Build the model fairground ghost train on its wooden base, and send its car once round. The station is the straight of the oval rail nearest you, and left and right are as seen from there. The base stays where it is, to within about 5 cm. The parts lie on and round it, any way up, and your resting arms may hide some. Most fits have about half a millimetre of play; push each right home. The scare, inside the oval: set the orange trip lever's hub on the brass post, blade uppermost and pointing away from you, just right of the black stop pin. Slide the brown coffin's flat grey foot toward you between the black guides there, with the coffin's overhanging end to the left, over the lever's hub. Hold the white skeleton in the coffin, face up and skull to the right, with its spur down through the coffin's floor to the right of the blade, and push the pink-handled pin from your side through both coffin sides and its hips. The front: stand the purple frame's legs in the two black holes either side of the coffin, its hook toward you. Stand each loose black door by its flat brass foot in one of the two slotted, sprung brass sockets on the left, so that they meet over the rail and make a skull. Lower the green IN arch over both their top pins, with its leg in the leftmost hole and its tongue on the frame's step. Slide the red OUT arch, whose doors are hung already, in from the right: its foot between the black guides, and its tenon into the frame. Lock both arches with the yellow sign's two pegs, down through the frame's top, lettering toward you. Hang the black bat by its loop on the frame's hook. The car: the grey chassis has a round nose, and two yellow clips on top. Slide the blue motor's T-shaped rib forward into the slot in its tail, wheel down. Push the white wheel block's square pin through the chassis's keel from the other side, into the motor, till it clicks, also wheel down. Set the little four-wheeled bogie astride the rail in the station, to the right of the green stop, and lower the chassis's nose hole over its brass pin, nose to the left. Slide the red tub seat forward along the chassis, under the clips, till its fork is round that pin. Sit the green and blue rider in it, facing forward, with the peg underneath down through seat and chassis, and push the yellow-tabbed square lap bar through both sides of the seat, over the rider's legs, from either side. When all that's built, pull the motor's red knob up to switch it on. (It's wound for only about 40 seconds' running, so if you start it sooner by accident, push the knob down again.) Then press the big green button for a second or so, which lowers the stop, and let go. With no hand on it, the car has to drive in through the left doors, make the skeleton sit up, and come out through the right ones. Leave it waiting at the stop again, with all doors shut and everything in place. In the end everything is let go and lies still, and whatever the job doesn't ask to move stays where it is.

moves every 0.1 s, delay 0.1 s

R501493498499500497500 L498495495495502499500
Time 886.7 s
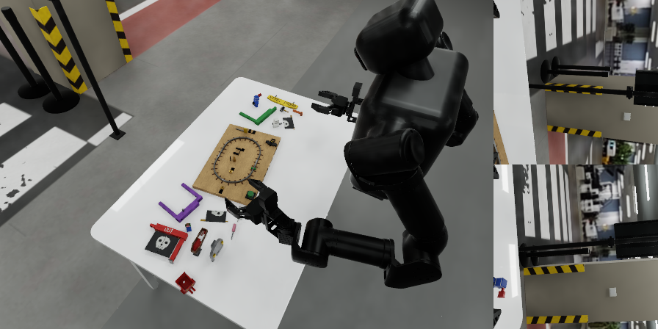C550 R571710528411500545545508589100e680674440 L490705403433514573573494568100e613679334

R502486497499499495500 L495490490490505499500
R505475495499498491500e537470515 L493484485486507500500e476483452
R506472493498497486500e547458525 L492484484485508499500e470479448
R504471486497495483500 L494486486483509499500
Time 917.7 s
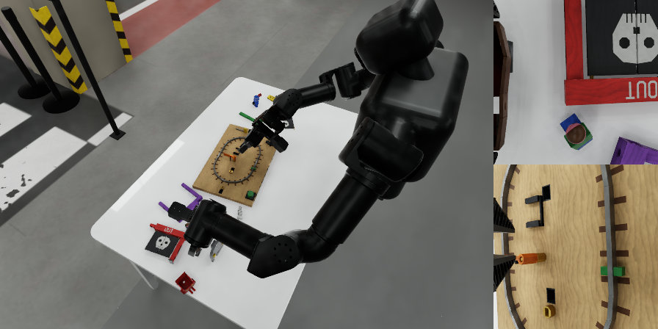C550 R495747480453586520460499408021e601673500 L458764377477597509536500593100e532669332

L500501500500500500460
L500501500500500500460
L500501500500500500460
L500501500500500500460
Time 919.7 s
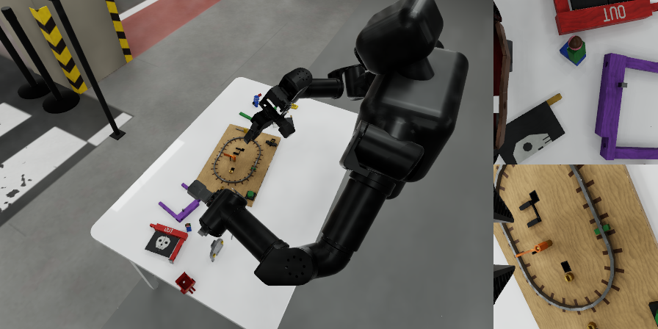C550 R504727477459591503435473428038e610676503 L470750393469592524557498582096e539667320

R510485496488510499500 L519488523504514507490
R507488499492508500500 L516491518504510505490
R507489496491508500500 L517492518504510505490
R510487495487511499500 L519489523505514507490
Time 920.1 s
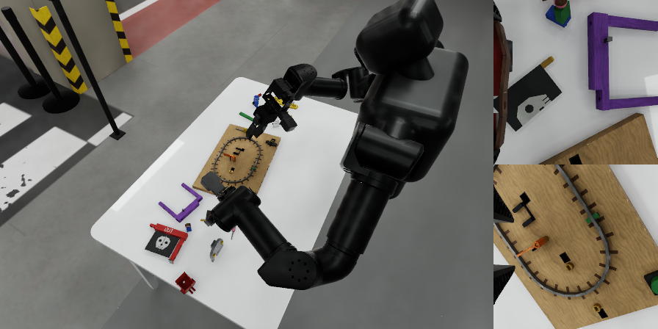C550 R507723475460592496428466440038e614678502 L475747400467588533568499573096e541665317

R507490497491508499500 L516491517503510504490
R507491497491508499500 L516492516503510504490
R509488494487510499500 L518489523505514507490
R511486495485512500500 L524488527506517508490
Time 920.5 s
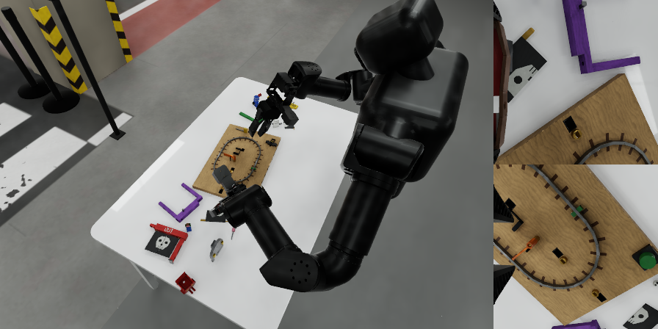C550 R511719474461591487420459455038e618680500 L481743408466583543579501561096e542663314

R511486495486513499500 L525489526505516507490
R511488494486513499500 L524488526505516507490e503498496
R511488493485513500500 L524488527506516508490
R512490495485513499500e518505495 L524488526506516508490
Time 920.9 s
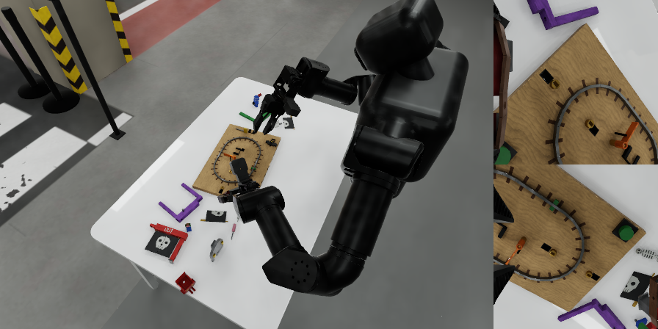C550 R516713472458587475413454483038e624684496 L491738421468574559592508539096e543661311

R512491495485512499500e518503497 L525489526505517507490
R512491496486512499500 L523488526506516507490
R513492495486513499500 L522487527506516507490
R513492493485513499500 L523488526505516507490
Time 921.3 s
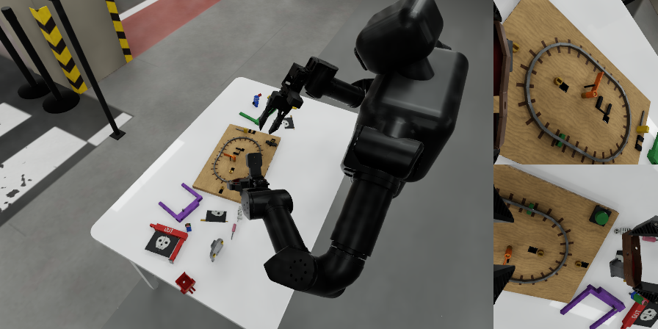C550 R521709470454582465411454509038e631686493 L501734431477566571597516517096e543661311

R514494493485512499500e521505489 L522486528506515508490
R509497496491507499500e515500499 L514491518504509505490
R501506496497503500500 L514492517504509504490
R495512492498502500500 L517489523505513506490
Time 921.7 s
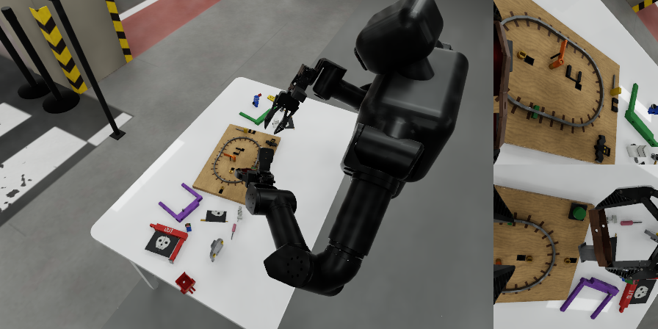C550 R524708468451577459413458524038e636687490 L508731439483560578597523503096e542662313

R498512493 L514491519504509504490
R499505497 L513491518503508505490
L517488523504511506490
Re502498506 L516489522504510504490e502511510
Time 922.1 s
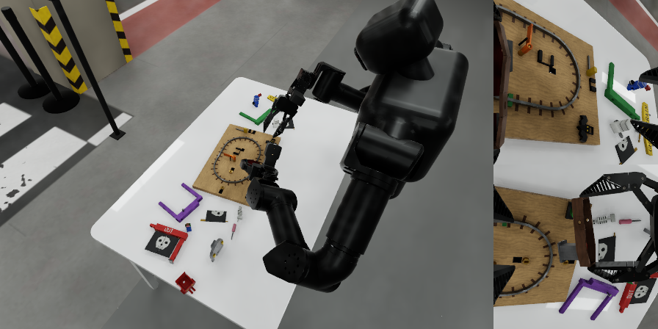C550 R523710466451577459413458526038e637688489 L516727449493555583594532487096e542665316

Re502497507 L512491517503508504490e502510509
L510491515503506504490
L509491514503506503490
L508494512503505502490
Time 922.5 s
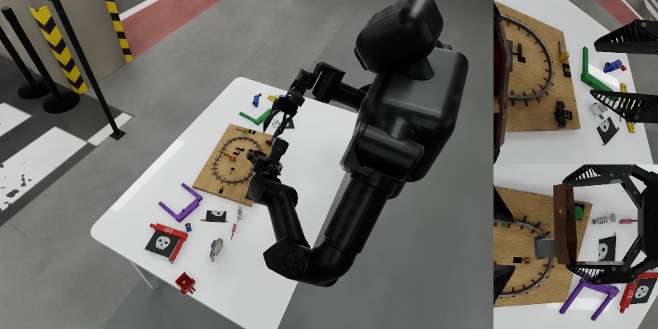C550 R523711466451577459413459526038e637687490 L521724455499551586590537479096e542669320

L504495508502503502490
L504496506
L503495506501502501490
L504495507501503501490
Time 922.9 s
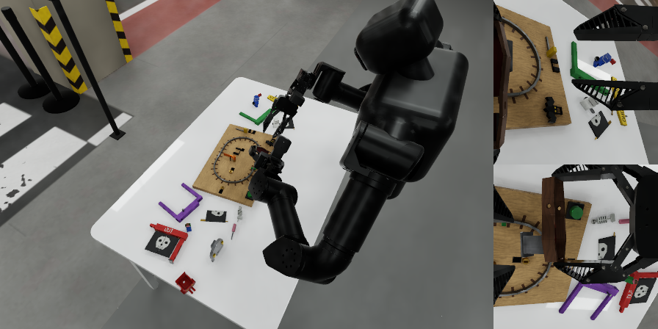C550 R523711466451577459413458526038e637687490 L523723458501550587589539476096e542670322

L503495506501502502490
Re502497506 L503495506501502502490
Re502497506 L504495506
L501496504
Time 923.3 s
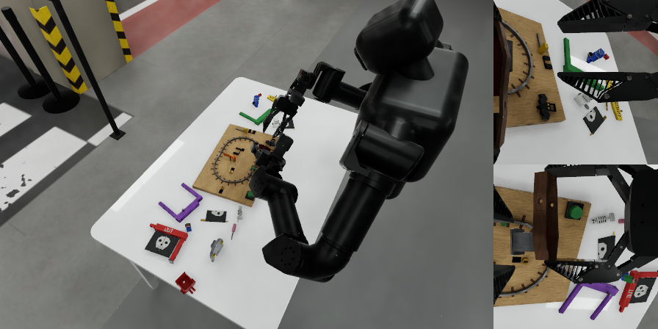C550 R523711466451577459413458526038e637687491 L525722460503549587588541474096e541671323

L500498502
L498498501
L498498500
L498498500
L498498500
L499498500
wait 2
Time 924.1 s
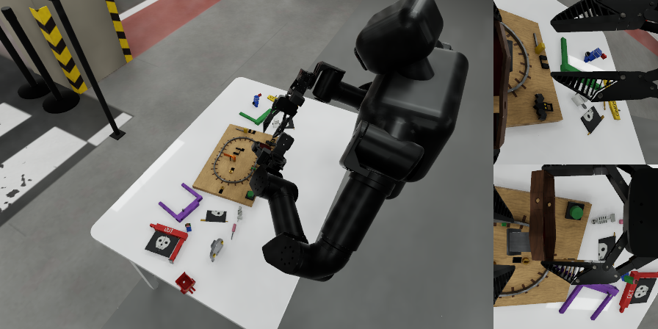C550 R523711466451577459413459526038e637687491 L525722460503549587587541474096e541671323

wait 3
R498504498
R495508496
R494511495
R494511494
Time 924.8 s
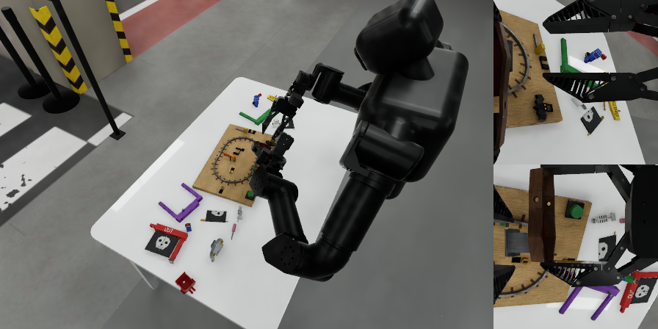C550 R521713465451577459413458526038e636687491 L525722460503549587587541474096e541671323

R495510495
R495509495
R496507496
R496506496
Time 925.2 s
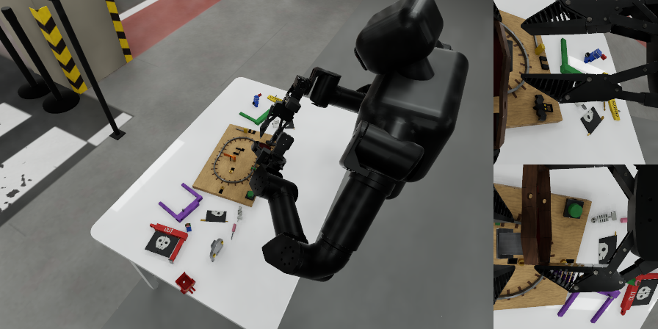C550 R520716464451577459413458526038e635687490 L525722460503549587587541474096e541671323

R497505497
R497505497
R496506497
R497505497
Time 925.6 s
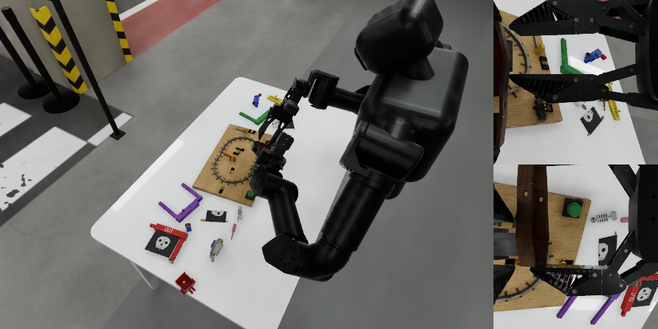C550 R518718462451577459413458526038e634688489 L525722460503549587587541474096e541671323

R499503498
hold
R499501499500500501462
R500501499500500501462
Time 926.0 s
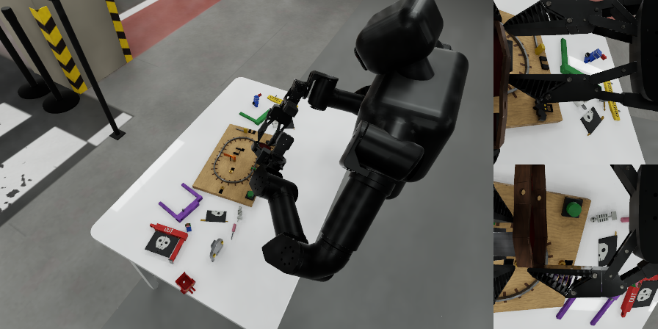C550 R518719462450576459413458526030e634688489 L525722460503549587587541474096e541671323

R501501500500500500471
R500500500500500500479
R500500500500500500479
R500500500500500500479
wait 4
L500500500501501500514
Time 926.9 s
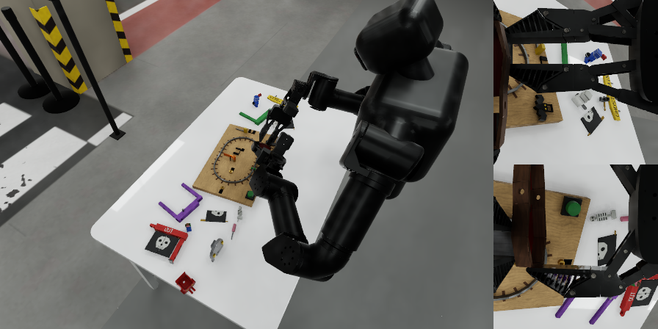C550 R518719462450576459413458526022e634688489 L525722460503549587587541474096e541671323

L500500500501501500505
hold
hold
hold
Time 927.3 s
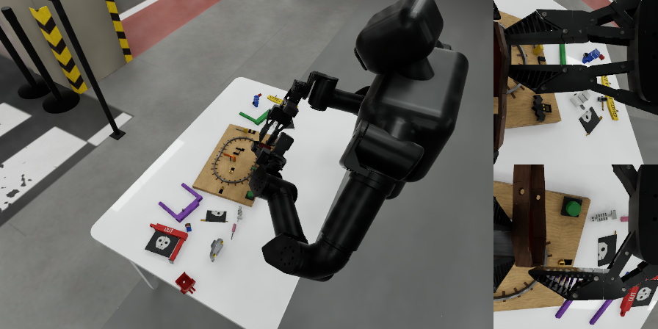C550 R518719462450576459413458526022e634688489 L525721460504548588587541474099e541671323

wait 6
L499497494
L499494489
L499490483
L500488479
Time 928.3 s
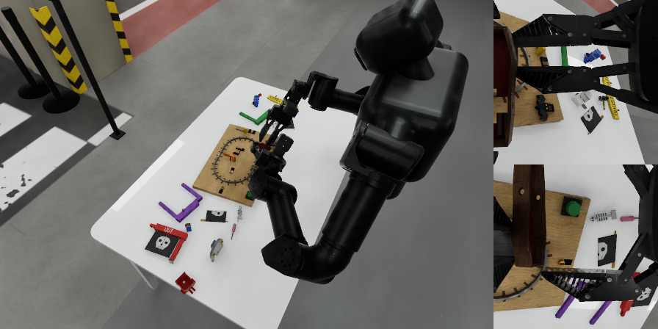C550 R518719462450576459413458526022e635688489 L524720457504549587587541473099e541668320

R506499505499502501490 L493496485499501507500
R511498510498504501490 L487504494499503513500
R517499519496509503490 L486509501498504517500
R519499525493513505490 L486514504497504518500
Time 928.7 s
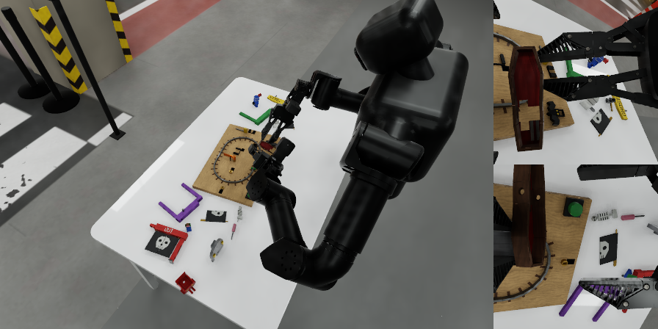C550 R521718465446573459416456533022e641688487 L519720452498551586578555469099e540664317

R518504527492515505490 L489513507498505518500
R514506526491516506490 L489512507498505518500
R510506521491516506490 L489512506498505518500
R508507519491517505490 L489511507498505518500
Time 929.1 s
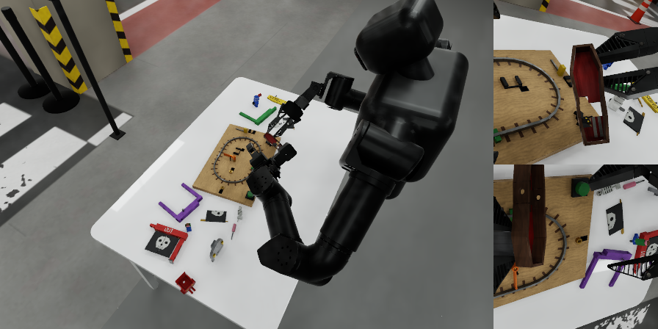C550 R526719476431563464430455556022e654687480 L514725454490552585558572462099e538666320

R503507516491517506490 L490512506498504518500
R502509516490517506490 L491511507498504518500
R500511515490516506490 L491512506498505518500
R498511515491516506490e510498486 L489511506498505518500
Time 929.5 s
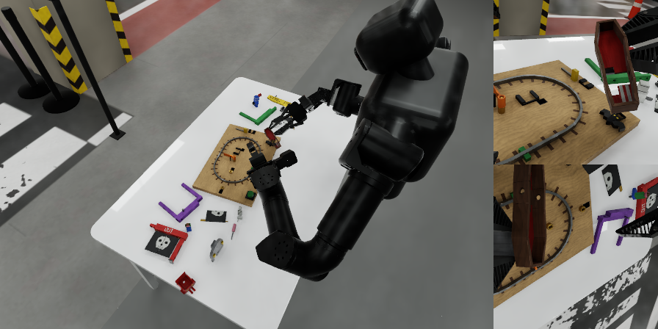C550 R526722482418552475450458576022e660687470 L508729457481551584533584456099e537668324

R495512513491516505490e507498491 L490512506498505518500e502509509
R494515511491516505490 L491511507498504518500e503510510
R490516509490516506490 L490512506498504518500
R488517510490516506490e494503491 L490512506498504518500
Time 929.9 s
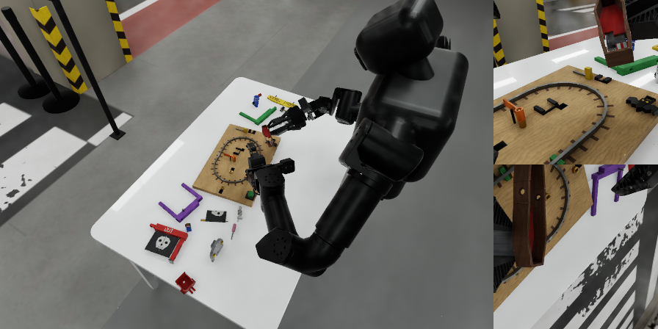C550 R522726487410542489473466590022e661688464 L503733459473548584506587452099e537671328

R483517511491516506490e491504498 L490512506497504518500
R480519508492515505490 L490512507497505518500
R475520505491515506490 L489512507498505518500
R472521506490516507490e472508494 L488513507498505519500
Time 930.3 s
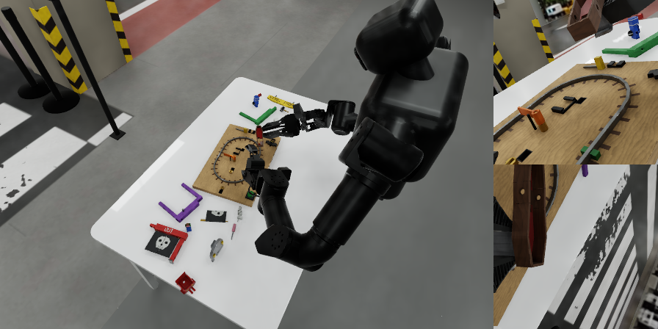C550 R516732491406534504495475597022e656690460 L498737461467544584483584449099e537673331

R470522505491514506490e471507503 L490513506498504517500
R470523503493512504490 L490512506498503515500
R474517501494509504490 L492510505499503511500
R474517500494508504490e470504507 L493509505499503510500
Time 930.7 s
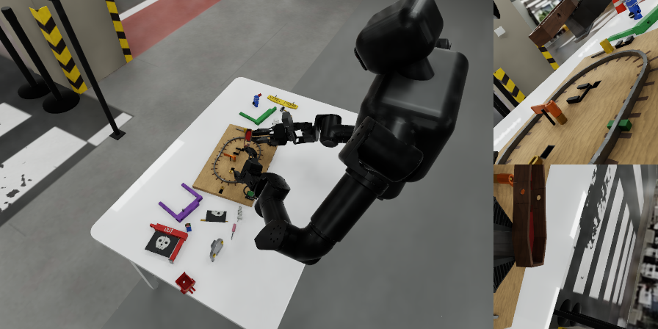C550 R503741493406528520518488598022e642692458 L493742463462537585459575448099e536676337

R471519503495510504490e466503512 L491509505498503511500
R469519500496508503490 L493510506499503510500
R479512497497504502490 L496506504500501506500
R483510499498503501490 L500504502
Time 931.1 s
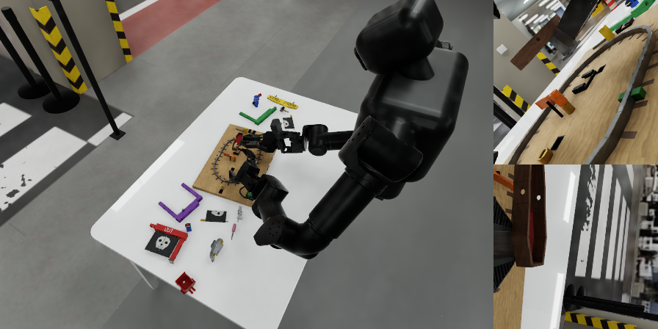C550 R493748494408525530529496595022e629693460 L489745465459534585448568448099e536677341

R484510500498504501490e477498514 L502501501
R482509498498503502490e475497514 L502501501
R485507498 L503500501
R490506499500501500490 L503500501
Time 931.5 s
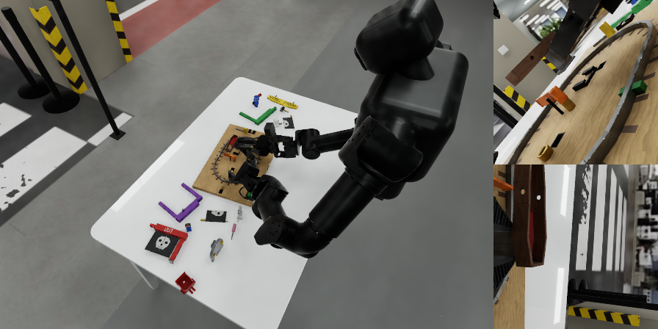C550 R488752495409524533534499594022e621692464 L489745465459533585448568448099e536678341

R494505499 L502500501
R496506498e490497511
R497507499e489497512
R496506499
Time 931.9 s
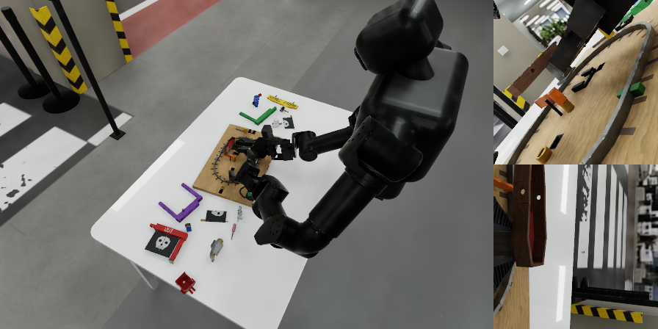C550 R486754495409524535535500593022e616691466 L489745465459533585448568448099e537678341

R496506498
R496506499499500501490
R497503499e491497507
Re496498508
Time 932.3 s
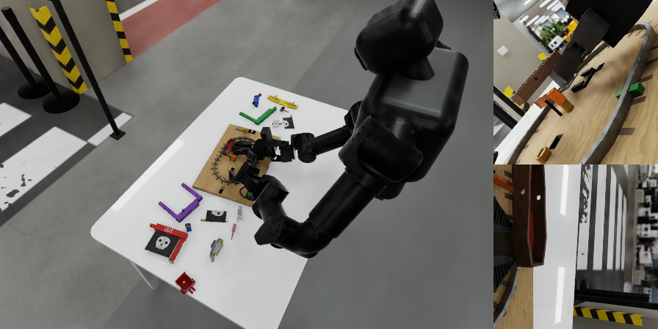C550 R485757494409524535536502593022e613690467 L489745465459533585448568448099e537678341

R499499499
R499499498
hold
hold
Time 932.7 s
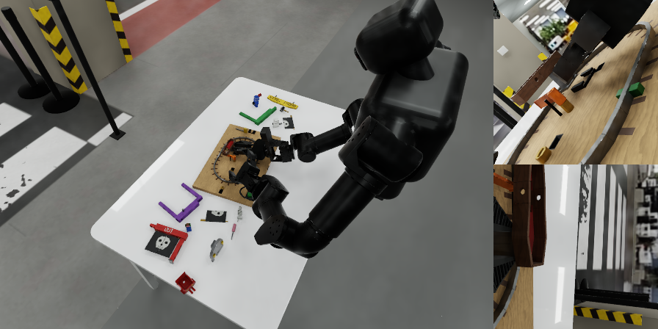C550 R485756494409524534535500594022e612690468 L489745465459533585448568448099e537678342

hold
hold
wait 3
R500502501
R500504502500500499490
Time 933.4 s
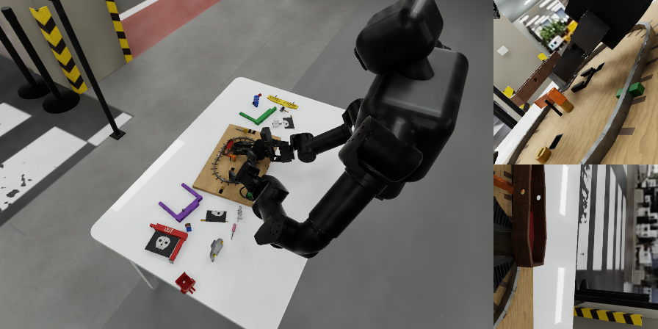C550 R485756494409524534535500594022e612690468 L489745465459533585448568448099e537678342

R499505500
R499505499
R500503499e494497506
Re497498507
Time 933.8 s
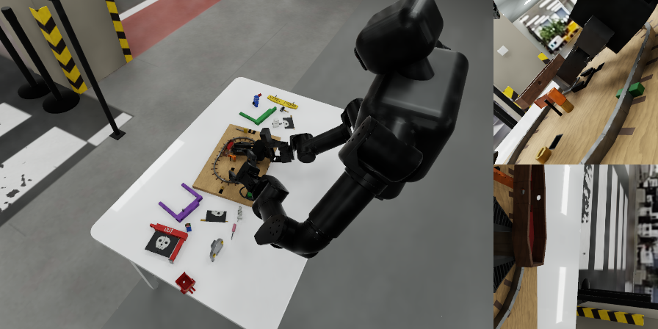C550 R485758495410525535536501593022e610689469 L489745465459533585448568448099e537678342

hold
R499500498
hold
hold
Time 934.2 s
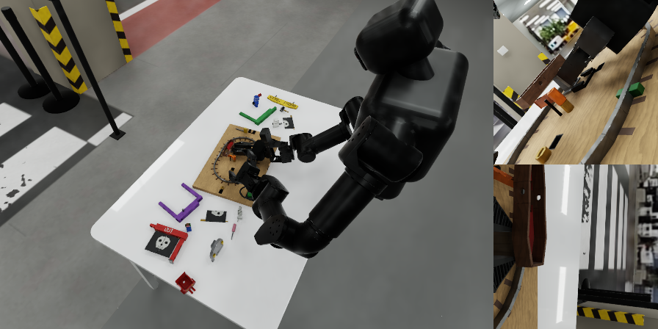C550 R485758495409524534535500594022e610689470 L489745465459533585448568448099e537678342

hold
hold
hold
hold
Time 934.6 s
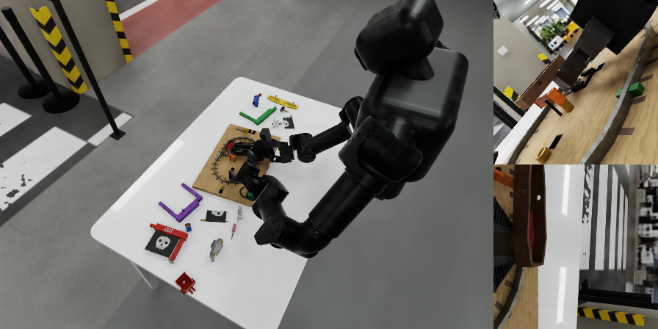C550 R485758494409524534535500594022e610689470 L489745465459533585448568448099e537678342

hold
R503500500
R505500499
R506502497
R506502496
R504501497e502500506
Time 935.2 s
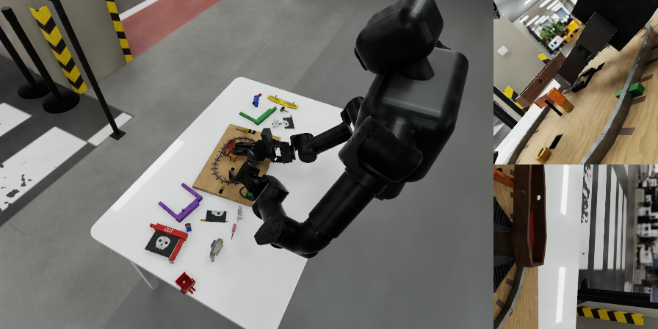C550 R486758494409524534535500594022e611689470 L489745465459533585448568448099e537678342

R503502499e500499506
R502503498
R503504498
R503504498
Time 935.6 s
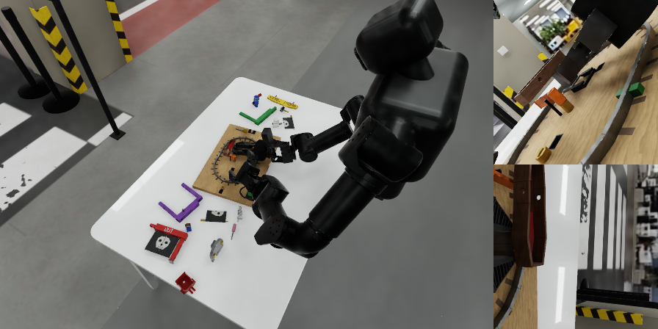C550 R486757494409524534535500594022e612689472 L489745465459533585448568448099e537678342

R502504498
R502504498
R503504498
R503504498
R502503498
R502503498
R502503498
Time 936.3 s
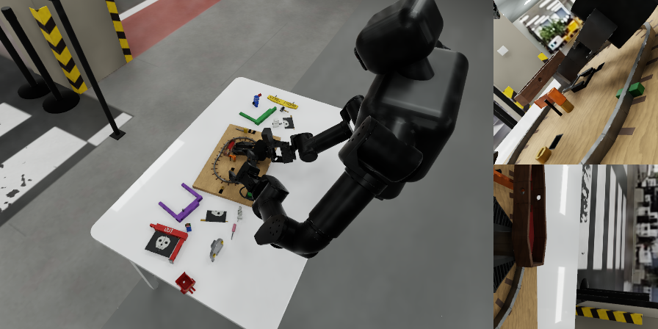C550 R486757494409524534535500594022e612689472 L489745465459533585448568448099e537678342

R502503498
R500503499
R498504500
R497504501
R495501502
R497500501
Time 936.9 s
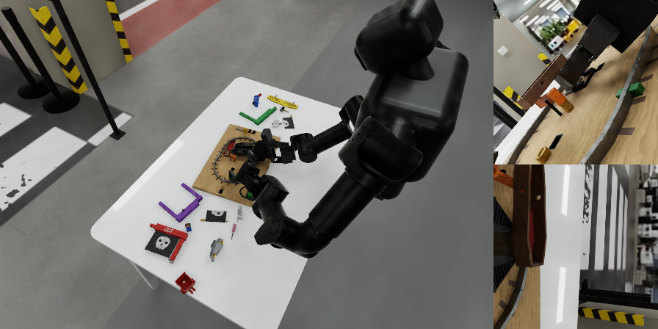C550 R485758494409524534535500594022e610689472 L489745465459533585448568448099e537678342

R501500500e500499509
Re501499509
hold
hold
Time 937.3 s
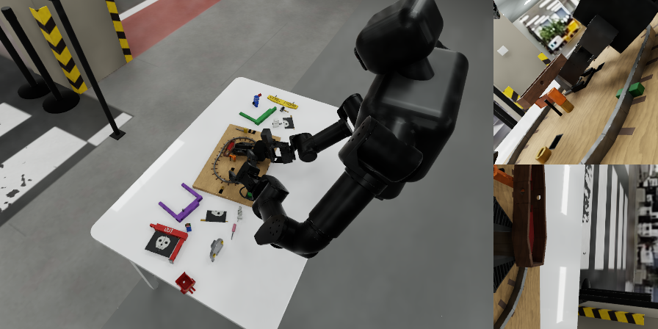C550 R486758494409524534535500594022e610688473 L489745465459533585448568448099e537678342

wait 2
R501500500
R503500500
R504500500
R504500499
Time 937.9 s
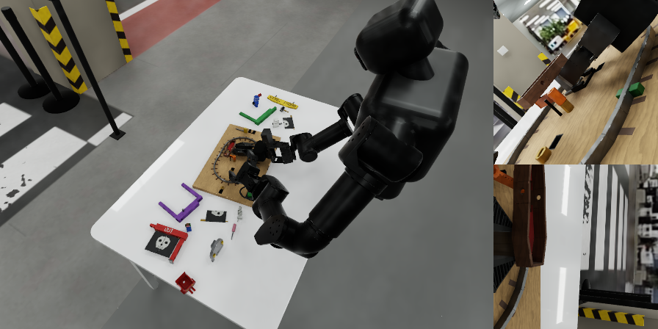C550 R486758494409524534535500594022e610688474 L489745465459533585448568448099e537678342

R502500499
hold
hold
hold
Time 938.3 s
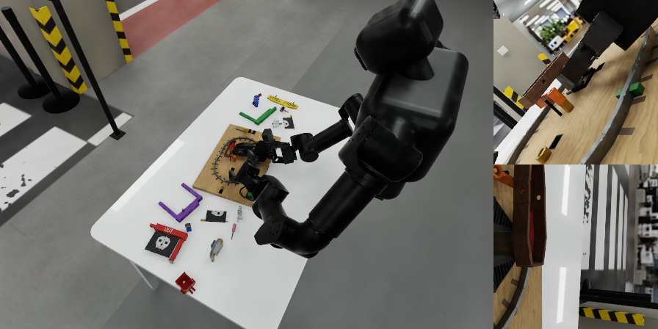C550 R487758493409524534535500594022e612689474 L489745465459533585448568448099e537678342

R504500499
R507499498
R508499497
R507499497
R504500498
